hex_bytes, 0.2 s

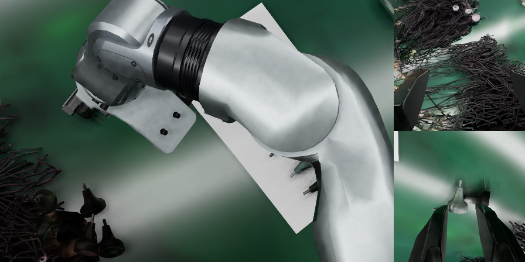R -84 665 140, -13 99 8, -61 -2 -79, 25. L -337 526 -33, 4 57 82, 100 -2 -4, 82. Camera 717, 2 99 14, 100 -2 0

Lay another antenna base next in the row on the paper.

80A7FE8067E681580CB61800800800800800800000
